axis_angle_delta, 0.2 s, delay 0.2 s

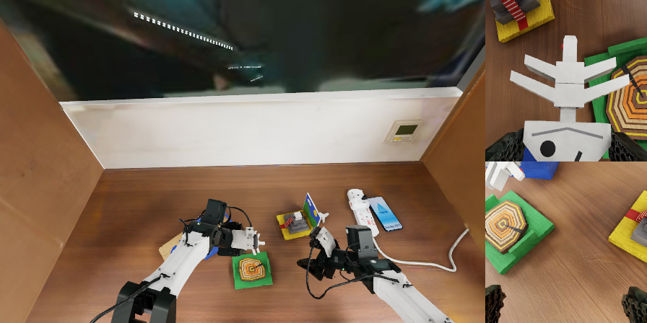R 260 -122 115, 40 68 -61, 78 -60 -15, 78. L 302 91 121, 25 -54 -80, -94 7 -34, 51. Camera -49 68 882, 69 2 -72, 0 -100 -3

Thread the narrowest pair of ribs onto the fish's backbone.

right position: -0.9 -4.9 0.3; rotation: 0.01 0.55 -0.83 19.9; gripper: 7.8
left position: 0.0 0.0 0.0; gripper: 4.1
